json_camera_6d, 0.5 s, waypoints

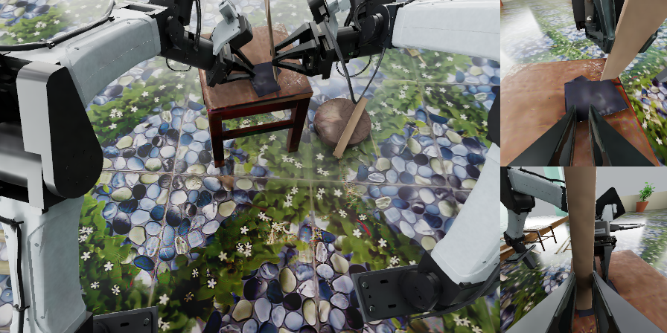R 54 -210 473, -99 15 6, -11 -88 46, 24. L -4 -211 544, 84 9 53, 15 91 -40, 20. Camera 677, 2 -40 -92
{"right": {"position": [0.054, -0.210, 0.473], "rotation": [-0.128, -0.451, -0.883, -0.105, -0.879, 0.465], "gripper": 0.024}, "left": {"position": [-0.004, -0.211, 0.544], "rotation": [0.514, -0.414, -0.751, 0.149, 0.906, -0.397], "gripper": 0.020}}

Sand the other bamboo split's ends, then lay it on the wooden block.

{"right": {"position": [0.044, -0.213, 0.471], "rotation": [-0.098, -0.432, -0.896, -0.143, -0.885, 0.443], "gripper": 0.000}, "left": {"position": [-0.008, -0.200, 0.563], "rotation": [0.546, -0.455, -0.703, 0.168, 0.882, -0.441], "gripper": 0.020}}
